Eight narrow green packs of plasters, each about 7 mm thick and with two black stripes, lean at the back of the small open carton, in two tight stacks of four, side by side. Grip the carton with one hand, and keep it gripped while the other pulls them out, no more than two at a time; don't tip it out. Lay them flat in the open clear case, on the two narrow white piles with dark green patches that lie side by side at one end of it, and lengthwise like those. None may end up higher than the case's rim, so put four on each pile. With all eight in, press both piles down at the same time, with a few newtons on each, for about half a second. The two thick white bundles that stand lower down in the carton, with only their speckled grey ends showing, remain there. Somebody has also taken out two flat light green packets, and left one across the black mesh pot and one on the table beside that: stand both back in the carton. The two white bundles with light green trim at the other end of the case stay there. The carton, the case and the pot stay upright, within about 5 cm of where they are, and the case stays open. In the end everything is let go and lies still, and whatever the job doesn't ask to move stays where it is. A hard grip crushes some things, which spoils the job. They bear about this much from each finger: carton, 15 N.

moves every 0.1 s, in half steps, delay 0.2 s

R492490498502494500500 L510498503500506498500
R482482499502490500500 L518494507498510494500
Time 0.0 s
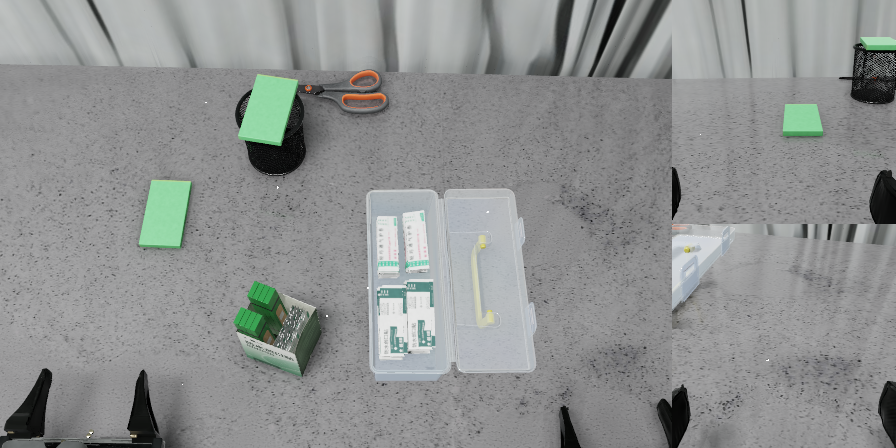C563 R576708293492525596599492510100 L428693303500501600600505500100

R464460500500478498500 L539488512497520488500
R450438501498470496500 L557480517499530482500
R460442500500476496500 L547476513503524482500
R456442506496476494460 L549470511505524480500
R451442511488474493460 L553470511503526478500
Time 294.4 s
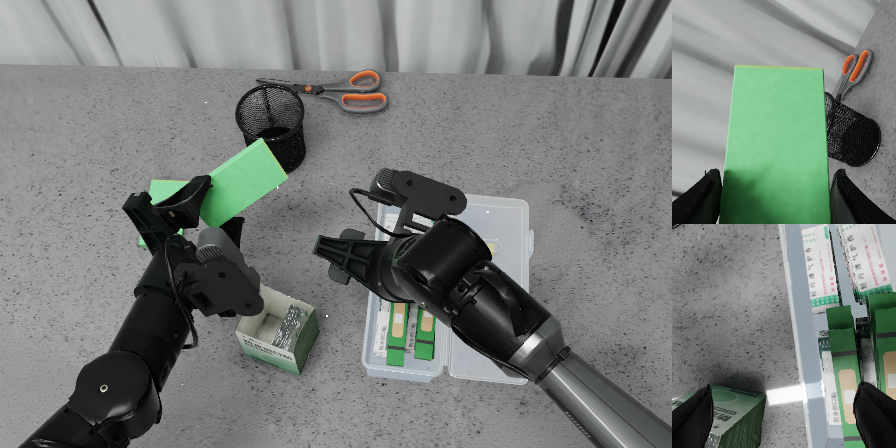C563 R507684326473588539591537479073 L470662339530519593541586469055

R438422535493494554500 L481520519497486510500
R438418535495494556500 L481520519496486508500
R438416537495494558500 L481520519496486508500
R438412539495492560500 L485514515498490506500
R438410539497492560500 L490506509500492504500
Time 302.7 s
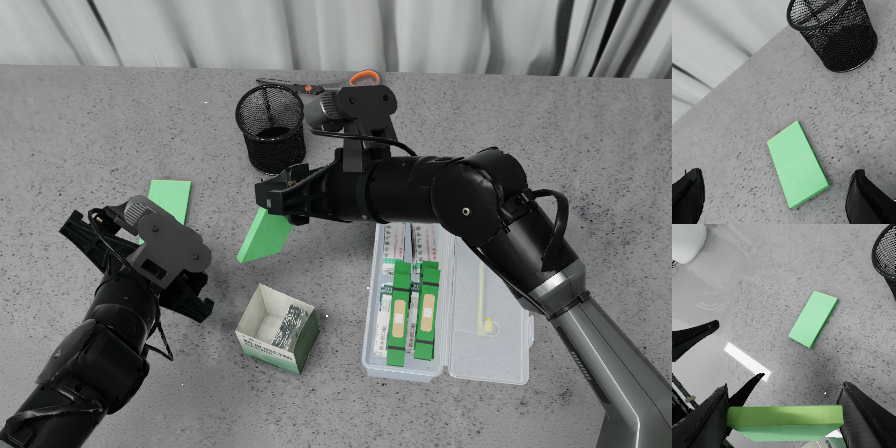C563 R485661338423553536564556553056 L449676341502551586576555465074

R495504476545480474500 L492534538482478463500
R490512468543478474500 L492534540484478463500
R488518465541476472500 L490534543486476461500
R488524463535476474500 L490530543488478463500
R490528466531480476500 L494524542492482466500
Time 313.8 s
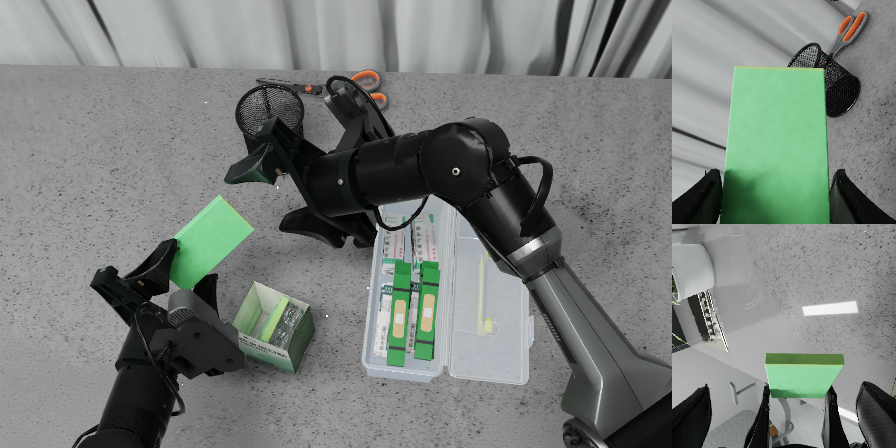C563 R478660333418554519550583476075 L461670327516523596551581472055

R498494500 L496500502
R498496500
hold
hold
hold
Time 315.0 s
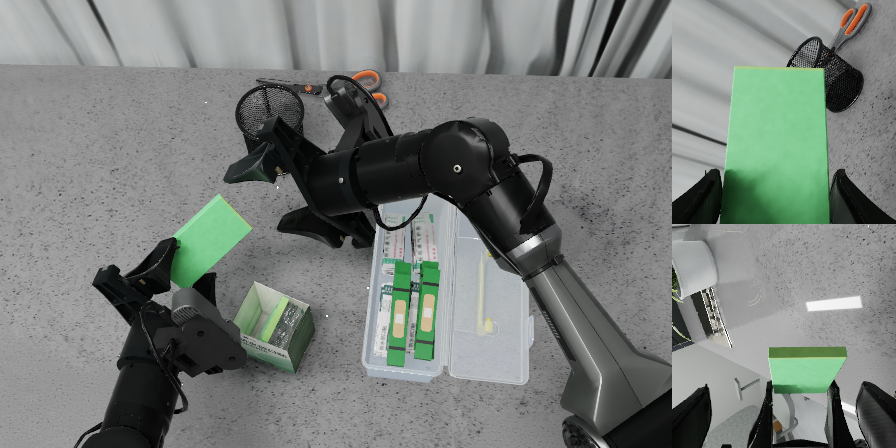C563 R477661334417553518548584475075 L460670327515523596550582473055

R494510496
R492508494
R494506492
R494506492
R494504492
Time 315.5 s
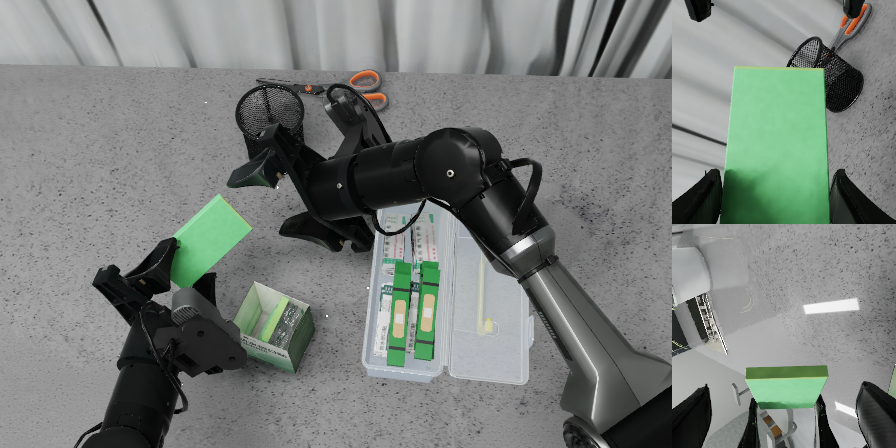C563 R477666335418554519549583474075 L460670327515523596550582473055

R494500492
R493496490
R493496490
R495496490
R496496492
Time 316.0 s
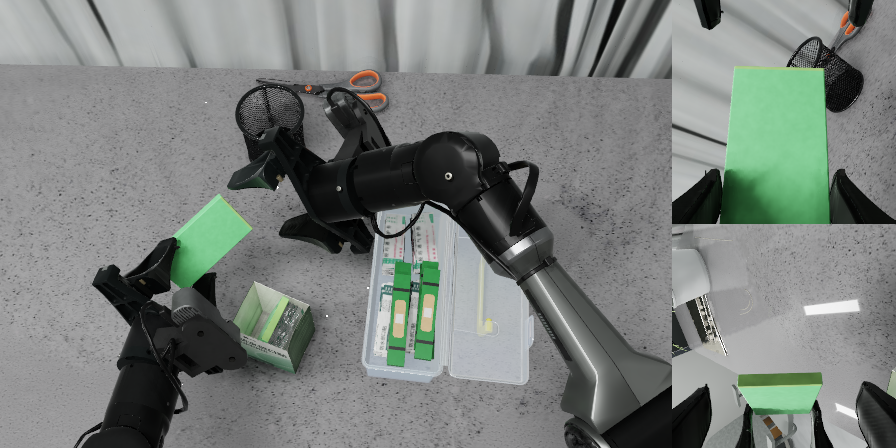C563 R477667335418554519549583474075 L460670327515523596550582473055

R498496496
hold
hold
hold
hold
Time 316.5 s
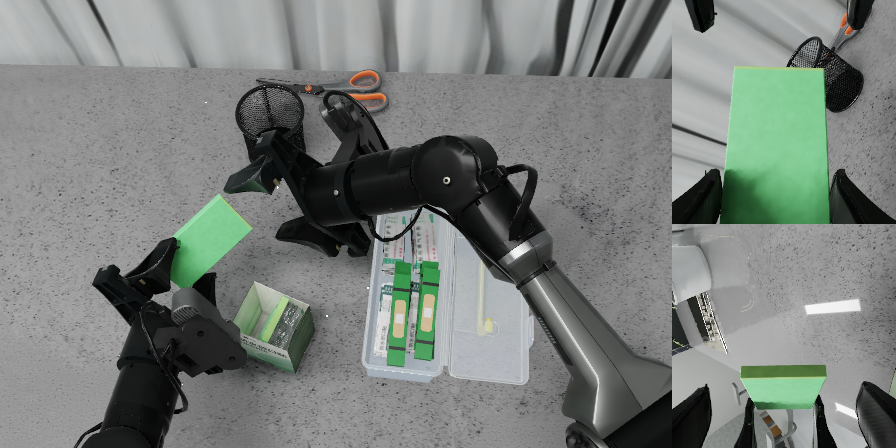C563 R476666334417553519548584475075 L460670327515523596550582473055

R494504500
R488508501
R476516501
R466524506
R462530510
R465530514
R475522513
R483514513
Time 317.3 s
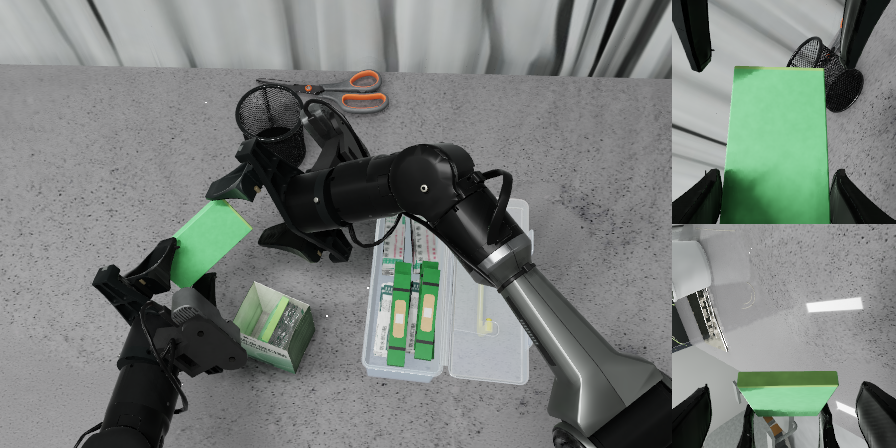C563 R471669333417553518548584475075 L460670327515523596550582473055

R491508511
R496504508
R500502508
R500500506
R500500506
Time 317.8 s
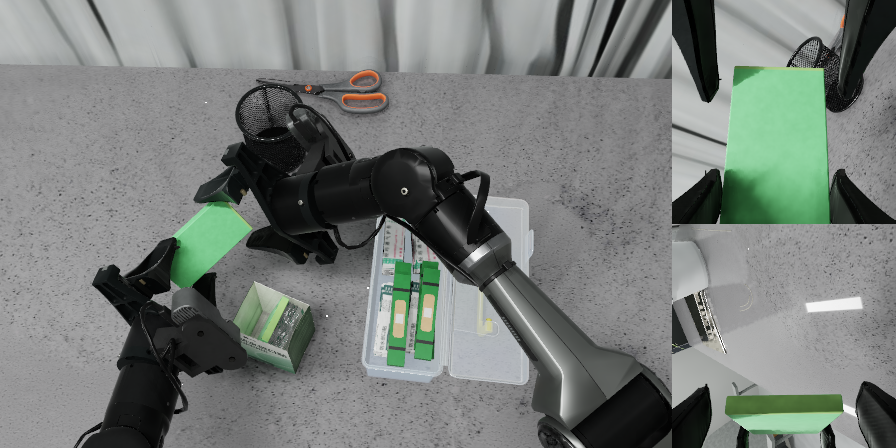C563 R468672334417553518548584475075 L460670327515523596550582473055

R500500506
R500502506500502500495
R500502504500502500495
R500502502500500500490
R500502500500500500490
R500502500500500500490
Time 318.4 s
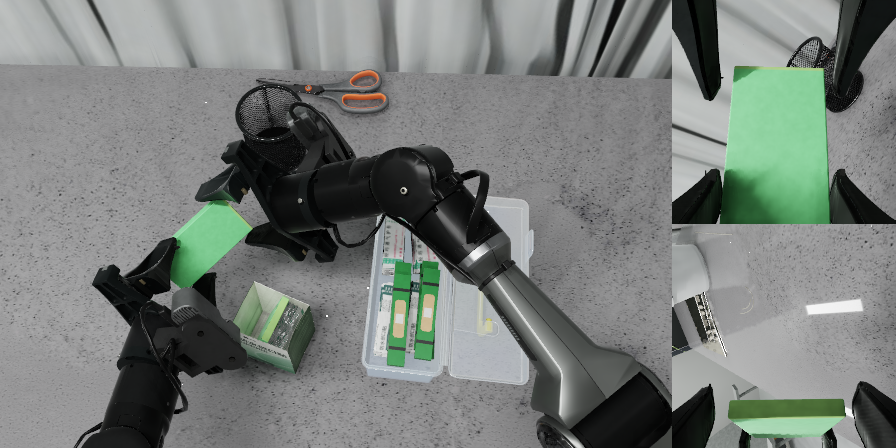C563 R468672335417553519548584475068 L460670327515523596550582473055

R500500500500500500490
R500500500500500500490
R500500500500500500490
R500500500500500500490
R500500500500500500495
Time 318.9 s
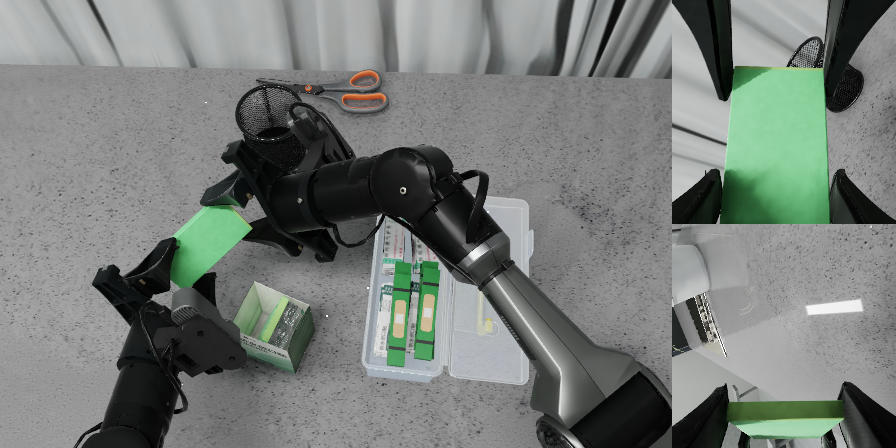C563 R468672335417553519548584475056 L460670327515523596550582473055

R500500500500500500495
R500500500500500500495 L500500500500500500520
R500500500500500500505 L500500500500500500520
L500500500500500500511
hold
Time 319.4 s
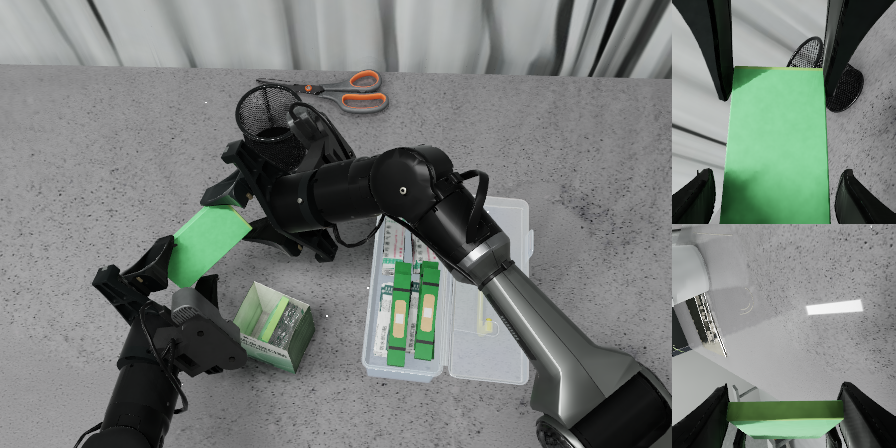C563 R468672335417553519548584475055 L460670327515523596550582473068

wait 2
L497500490
L495498480
L486496461
L479494445
R500504496502498498500 L463500450498492502500
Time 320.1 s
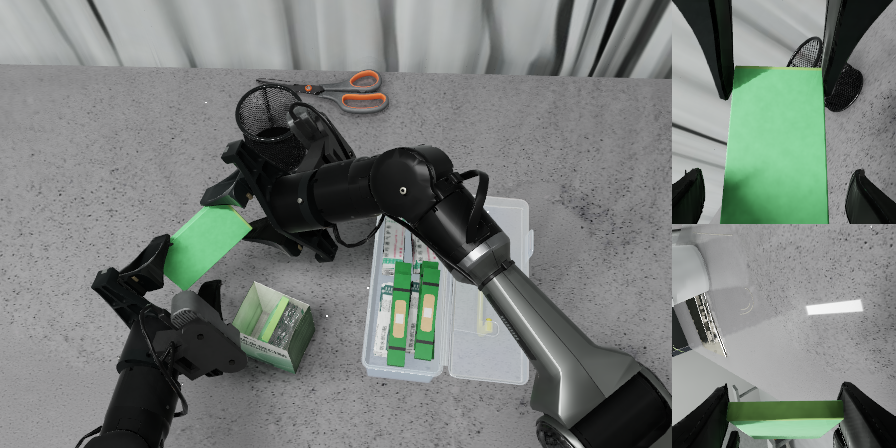C563 R468672335417553519548584475055 L460670325515522596551582473074

R500506494506498496500 L452504461498486504500
R502504492515492489500 L431508486498476506500
R503500488523488485500 L420508504498468506500
R505496490521490489500 L442506509498478506500
R510484491526488491500 L439506511500476506500
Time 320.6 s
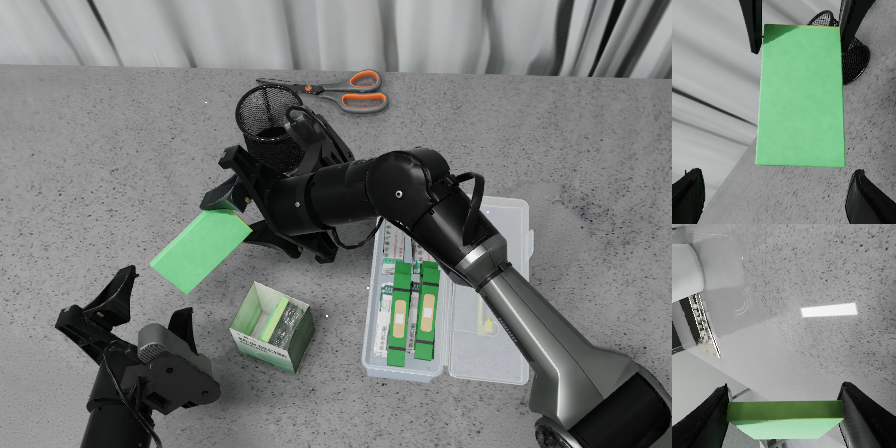C563 R468674335419556520552583480056 L450669318503524597554581478074

R516476491532486490500 L431504512500472506500
R516478493528488490500 L441502511500476506500
R516478493532486490500 L436502507500474504500
R516480493533484488500 L428502506500470504500
R514484493530486490500 L440502503500476504500
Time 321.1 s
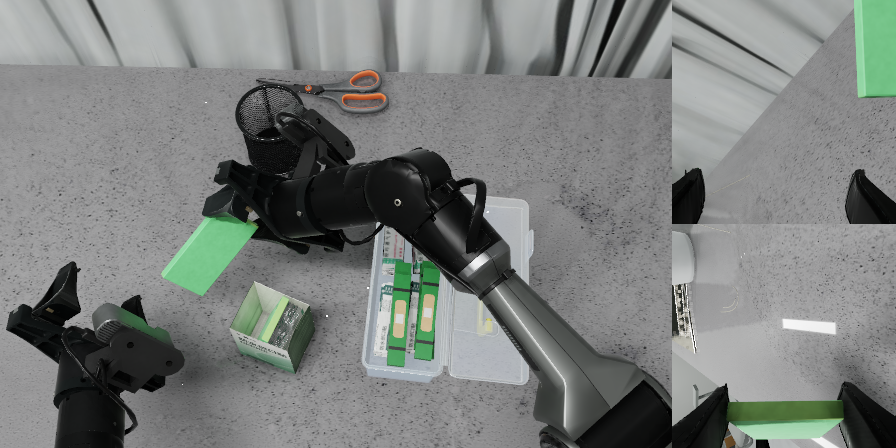C563 R470671334421557523558581498056 L436670321484524596558581489074

R514482491531486488500 L438500499500476504500
R514480491535484488500 L434498498500474504500
R514478491541482486500 L442494497502476506500
R514478491545480484500 L460492498502484506500
R512480491545480484500 L482492501502494506500
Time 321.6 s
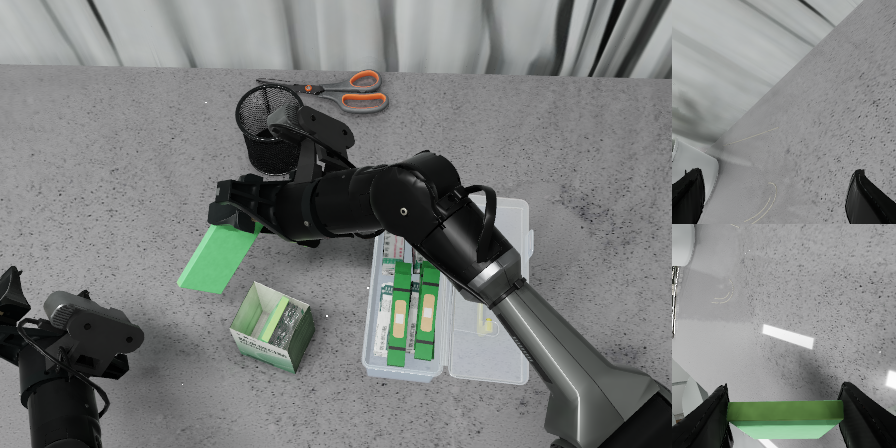C563 R472669333422558525562576520056 L421670321465524590559581501074

R511482489545480484500 L492492502502498506500
R509484487545478484500 L498492504
R509486487545478484500 L502492504502502506500
R509488485545478484500 L502492504502502506500
R509488483543478484500 L502492504502502506500
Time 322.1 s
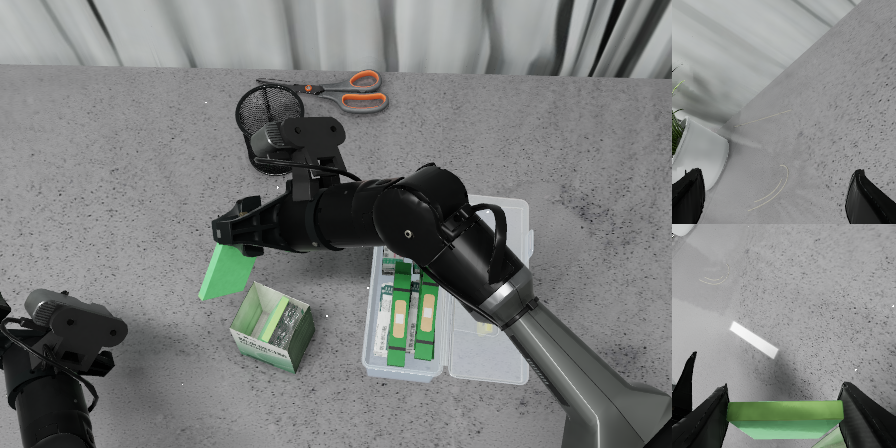C563 R474666331424559528563557552056 L417670320459524588558581505074

R511492479543478484500 L502494502
R511494477543478482500
R513498475543476482500
R515502473543476482500
R516506471541476482500
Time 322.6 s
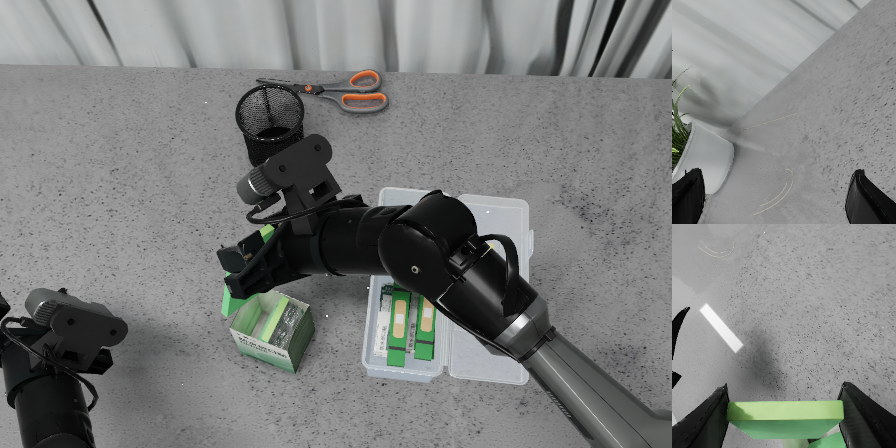C563 R476664325425560529556534575056 L417668321459522589557582506074

R517508473535480482500
R513508479529484484500
R515506487525486489500
R516504495522488491500
R516504499518490493500
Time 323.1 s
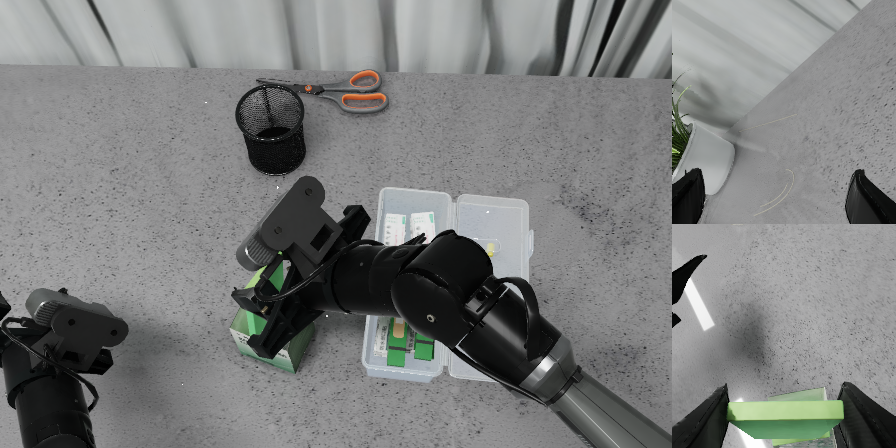C563 R480665318427562529545512588056 L417668321459522589557582506074

R514502501516490493500
R510504501512494495500
R510504505510494497500
R515506511506494498500
R513504515506494500500
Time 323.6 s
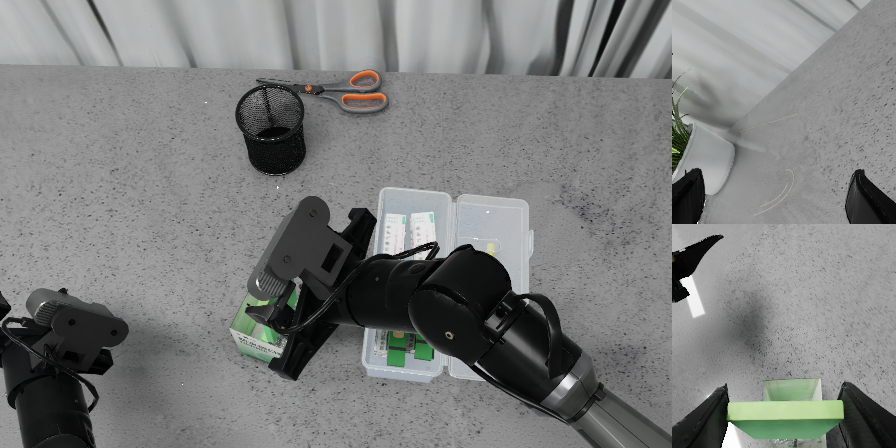C563 R482664316426562528537503593056 L417668320459522589557582506074

R509506516
R505510512
R503512510
R503512512
R503512512
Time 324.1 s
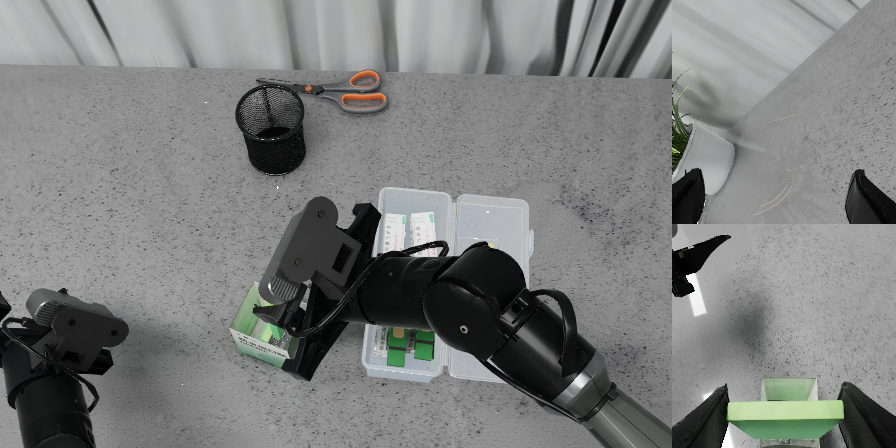C563 R483663316425560527534501594056 L417668320459522589557582505074

R503510512
R500508508
R498504506
R498504504
R498504504
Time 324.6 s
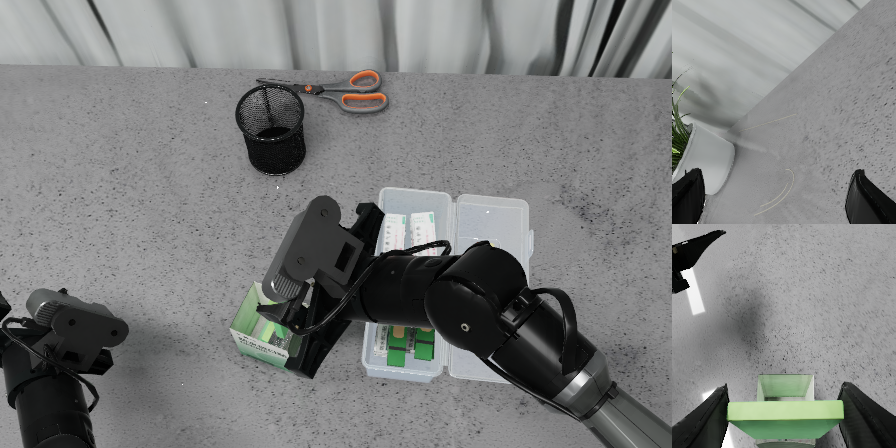C563 R484664317425561527535501594056 L417668320459522589557582505074

R498504504
hold
hold
hold
hold
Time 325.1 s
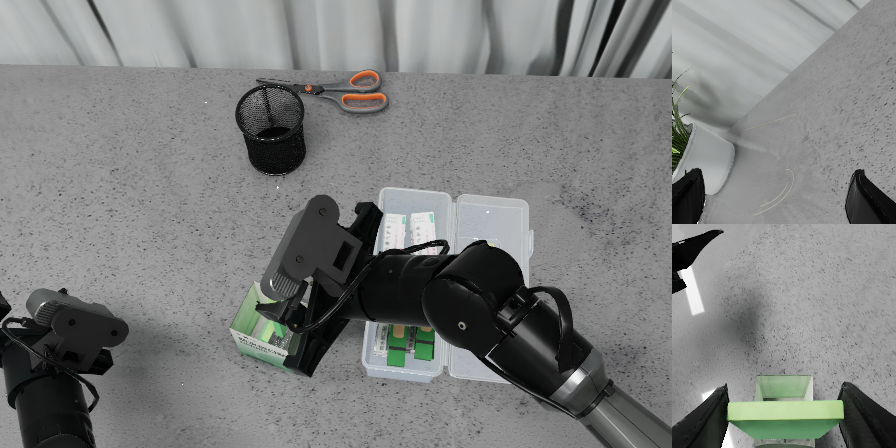C563 R484664317425561527535501594056 L417668320459522589557582505074

hold
R494500502498500500500
R486500507496502500500
R471502516490502503500
R461502518486502505500
R469502512488500505500
R472502506488500505500
R476500503488500505500
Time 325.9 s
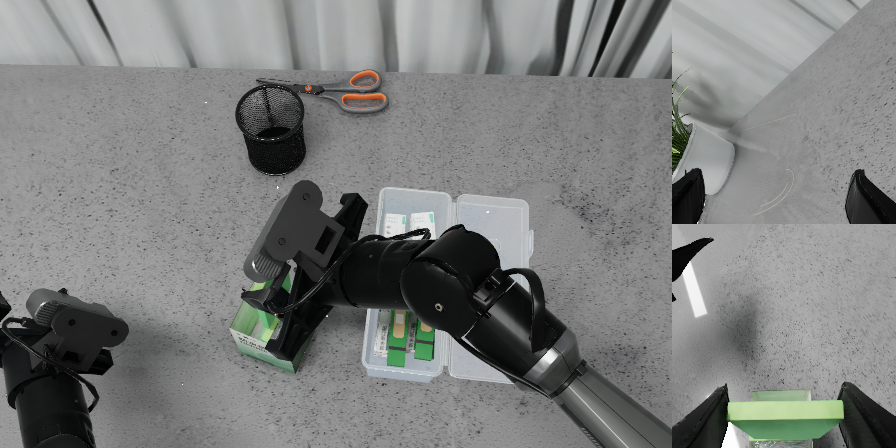C563 R479667322425561526536505593056 L417668320459522589557582505074

R478498503488500505500
R484496499490500505500
R490496499492500504500
R492494498494500504500
R490494501494498504500
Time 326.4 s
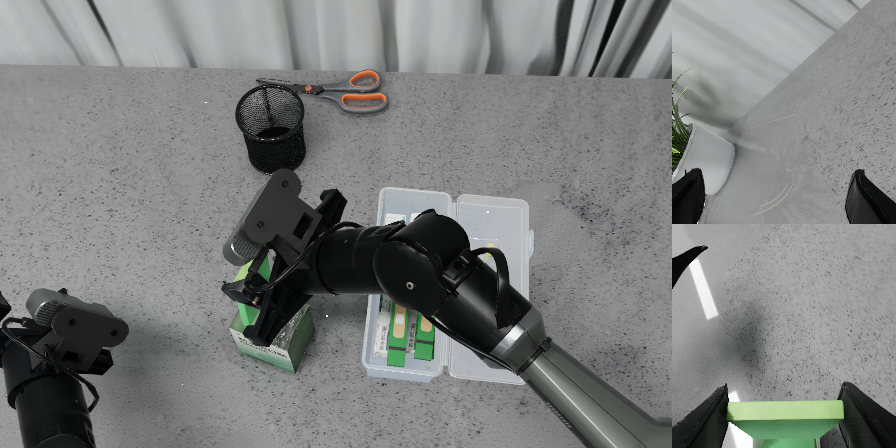C563 R474669324425562523537511592056 L417668320459522589557582505074

R492492498494498504500
R492494498494498504500
R494492494496498504500
R496488492
R499484490
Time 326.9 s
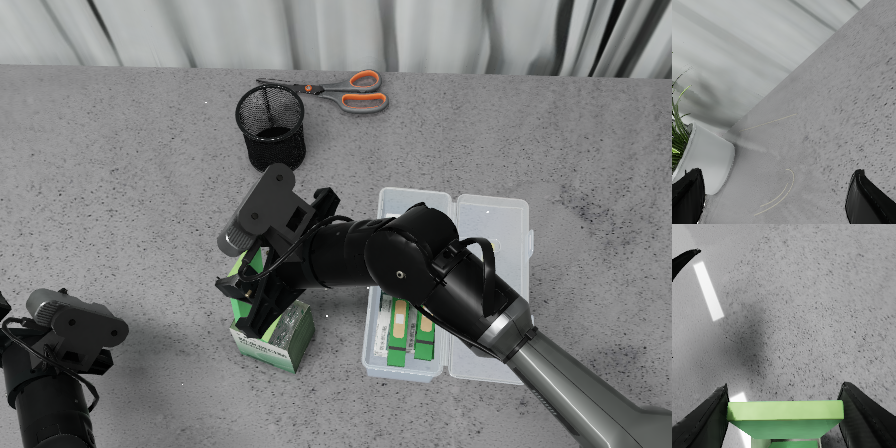C563 R472672325424562521538515591056 L417668320459522589557582505074

R499482490
R499482490
R501482490
R502482492
R502484492
R502488494
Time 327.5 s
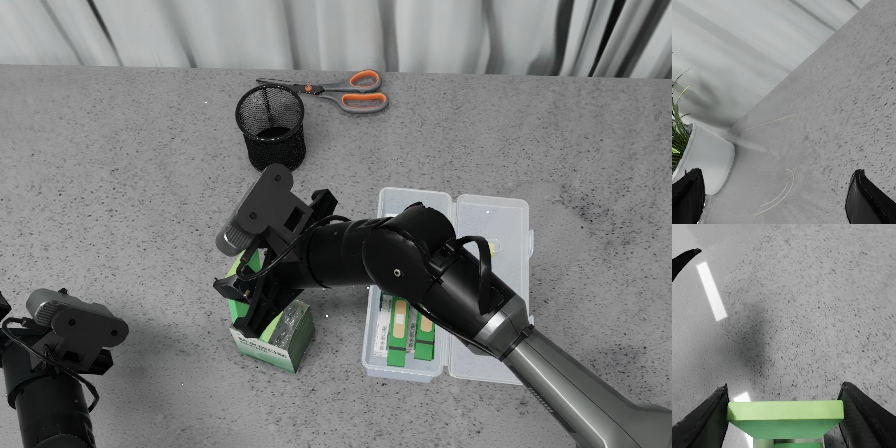C563 R472672325424561520537516591056 L417668320459522589557582505074

R502492496
R502498498
hold
hold
hold
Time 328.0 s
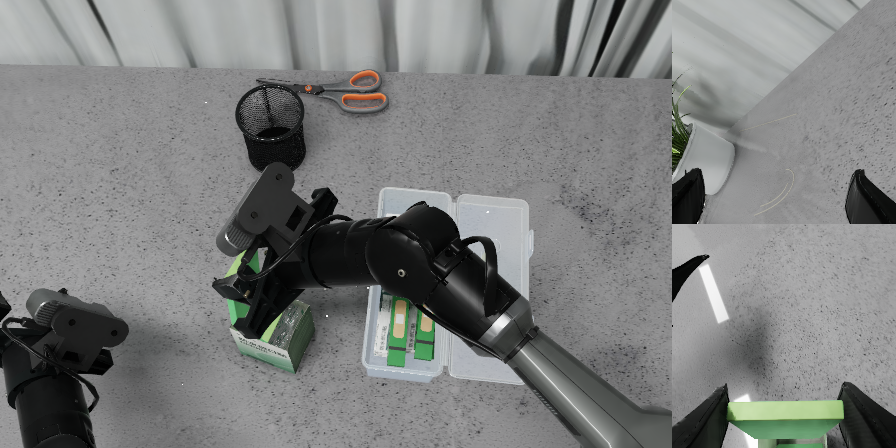C563 R472670324423560520536516592056 L417668320459522589557582505074

hold
R500506502
R500508502
R502514504
R504520508
R502518508
R503514510
R501514510
R500520506502502500500
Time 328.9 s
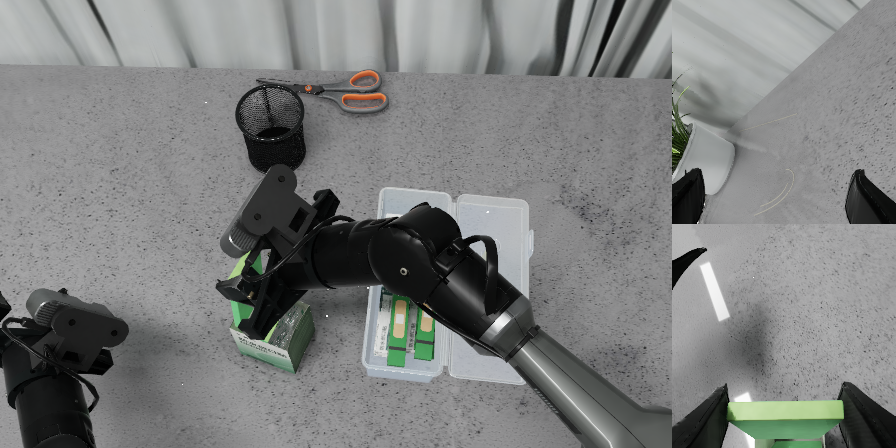C563 R473672325423561519536516592056 L417668320459522589557582505074

R498524504
R496524502504502498500
R494520496506500498500
R494516494506500498500
R494518492508500496500
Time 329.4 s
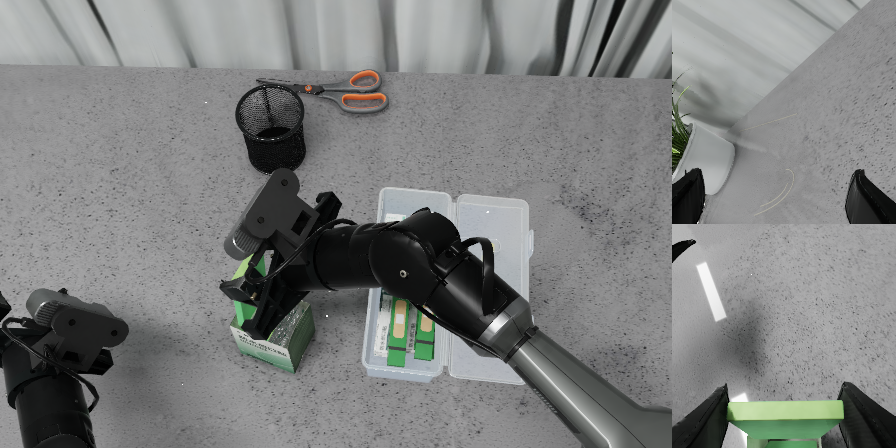C563 R473675326423561521537515592056 L417668320459522589557582505074

R494520492508500496500
R494520494508500496500
R494520494508500496500
R494522494508498496500
R494520494508498496500
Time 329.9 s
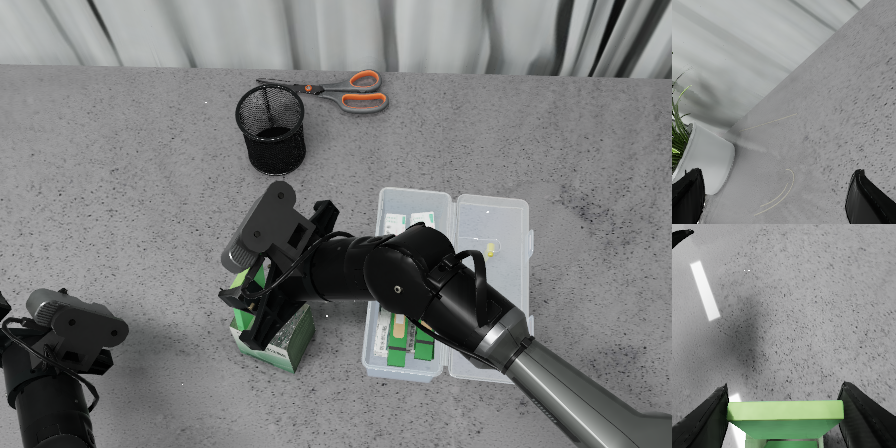C563 R472677325424561523537511592056 L417668320459522589557582505074

R494520494508500496500
R494522496508500498500
R496520496508500498500
R496520498508500498500
R496520496506500498500
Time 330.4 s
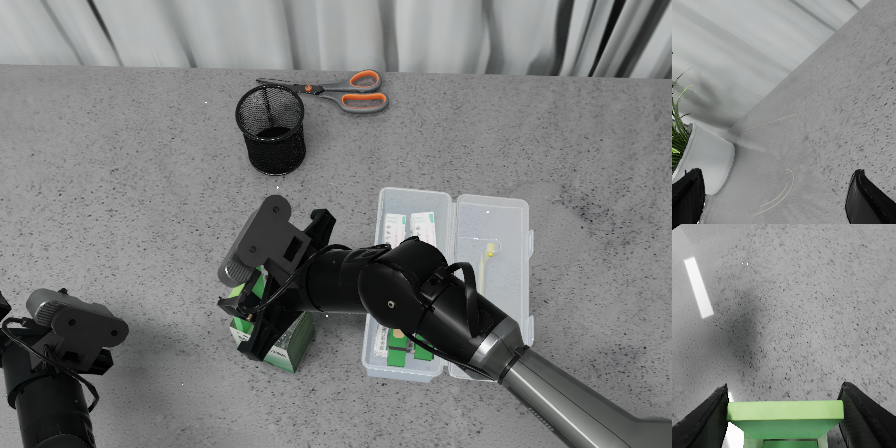C563 R472680324425561525537508593056 L417668320459522589557582505074

R496520496506500498500
R496520496506500496500
R494522496508498496500
R494520496508498496500
R496522498506500496500
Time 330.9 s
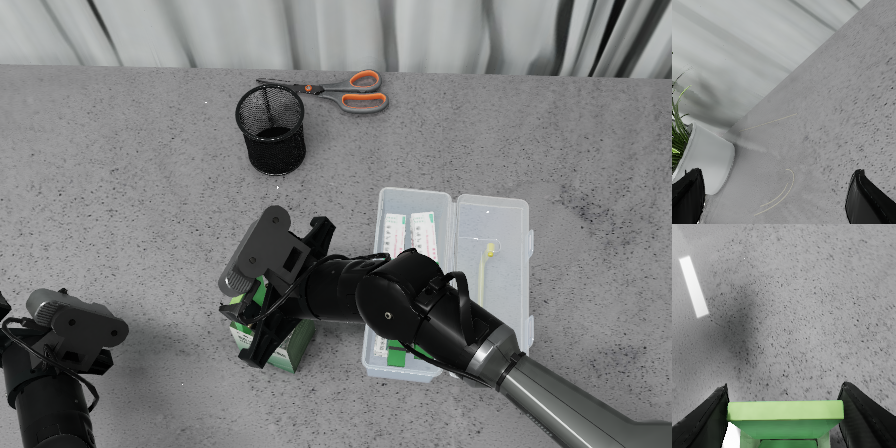C563 R471683323425561526537506593056 L417668320459522589557582505074

R496524498506500496500
R496522498506500498500
R496524498
R496524498504498496500
R496522498
